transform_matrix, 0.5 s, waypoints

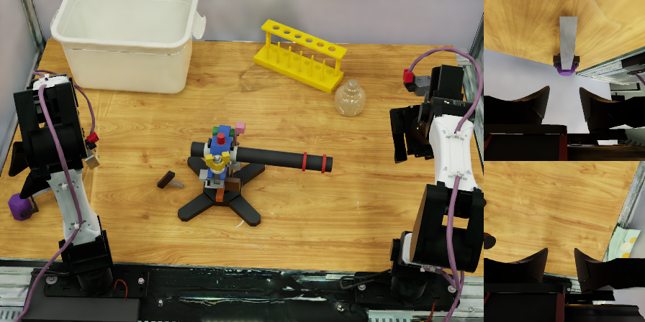R 239 -325 158, 56 9 -82, 17 -99 1, 55. L 194 481 93, -23 42 -88, -85 -53 -3, 66. Camera -668 0 1199, 64 2 -77, 3 -100 0
right matrix: 0.809 0.170 0.563 0.239 0.143 -0.985 0.092 -0.325 0.570 0.006 -0.822 0.158; gripper: 0.055
left matrix: 0.478 -0.847 -0.235 0.194 -0.737 -0.531 0.418 0.481 -0.479 -0.027 -0.878 0.093; gripper: 0.066

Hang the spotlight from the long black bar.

right matrix: 0.808 0.177 0.563 0.239 0.146 -0.984 0.099 -0.324 0.571 0.002 -0.821 0.157; gripper: 0.056
left matrix: 0.454 -0.852 -0.260 0.187 -0.742 -0.523 0.419 0.484 -0.494 0.003 -0.870 0.091
